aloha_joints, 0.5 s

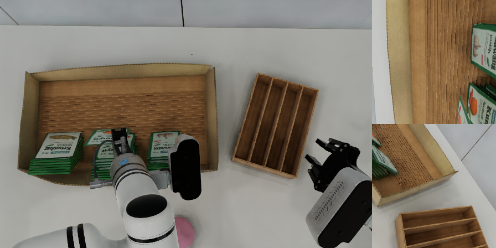R joints 18 81 -110 -116 -138 -65 162, 402 -205 195, 57 23 -79, 77 -48 42, 28. L joints -66 -106 143 75 148 90 -176, 430 153 125, 47 32 -83, -86 -4 -50, 2. Camera 306 -3 863, 21 3 -98, 2 -100 -3
[-1.158, -1.849, 2.491, 1.304, 2.587, 1.567, -3.070, 0.03, 0.314, 1.407, -1.922, -2.028, -2.408, -1.140, 2.826, 0.46]

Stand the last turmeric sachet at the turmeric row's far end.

[-1.127, -1.940, 2.545, 1.109, 2.640, 1.412, -3.058, 0.00, 0.314, 1.407, -1.922, -2.028, -2.408, -1.140, 2.826, 0.47]
